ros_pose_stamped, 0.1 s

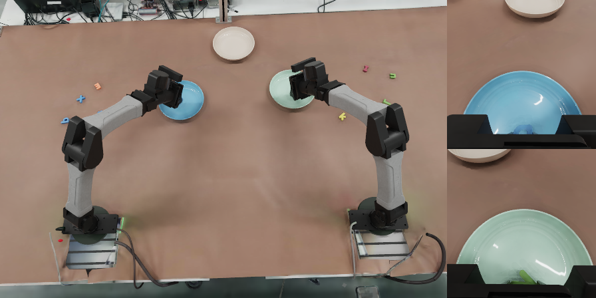R 533 -285 32, 64 29 -71, 41 -91 0, 36. L 500 220 52, 62 -38 -68, -53 -85 0, 26. Camera -106 6 1023, 36 2 -93, -1 -100 -3
right_pose: {position: {x: 0.5326, y: -0.2851, z: 0.0321}, orientation: {x: -0.905, y: -0.193, z: -0.371, w: 0.081}}
right_gripper: {position: 0.0365}
left_pose: {position: {x: 0.4997, y: 0.2204, z: 0.0525}, orientation: {x: 0.882, y: -0.252, z: 0.382, w: 0.108}}
left_gripper: {position: 0.0259}

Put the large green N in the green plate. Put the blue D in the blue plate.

right_pose: {position: {x: 0.5362, y: -0.2856, z: 0.0257}, orientation: {x: -0.904, y: -0.192, z: -0.373, w: 0.082}}
right_gripper: {position: 0.0341}
left_pose: {position: {x: 0.5016, y: 0.2220, z: 0.0285}, orientation: {x: 0.888, y: -0.253, z: 0.370, w: 0.106}}
left_gripper: {position: 0.0238}
